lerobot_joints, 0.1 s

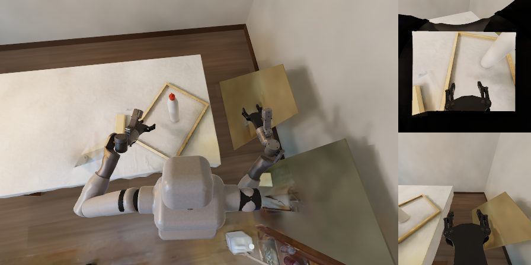R joints -2 7 35 -125 -8 47 54, 469 -328 203, 94 24 -26, 25 -97 2, 72. L joints 10 54 -2 -126 -73 54 13, 423 237 69, 66 -34 -67, -35 -93 13, 71. Camera -3 9 1218, 31 -6 -95, -1 -100 6
{"right_j1.pos": -2.1, "right_j2.pos": 6.9, "right_j3.pos": 35.1, "right_j4.pos": -125.2, "right_j5.pos": -8.2, "right_j6.pos": 47.2, "right_j7.pos": 54.3, "right_grip.pos": 100, "left_j1.pos": 9.6, "left_j2.pos": 53.6, "left_j3.pos": -2.2, "left_j4.pos": -125.6, "left_j5.pos": -72.7, "left_j6.pos": 54.4, "left_j7.pos": 13.4, "left_grip.pos": 99}

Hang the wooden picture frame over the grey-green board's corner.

{"right_j1.pos": -2.1, "right_j2.pos": 6.9, "right_j3.pos": 35.1, "right_j4.pos": -125.2, "right_j5.pos": -8.2, "right_j6.pos": 47.2, "right_j7.pos": 54.3, "right_grip.pos": 100, "left_j1.pos": 7.2, "left_j2.pos": 54.8, "left_j3.pos": 1.7, "left_j4.pos": -127.4, "left_j5.pos": -74.9, "left_j6.pos": 53.4, "left_j7.pos": 16.4, "left_grip.pos": 72}
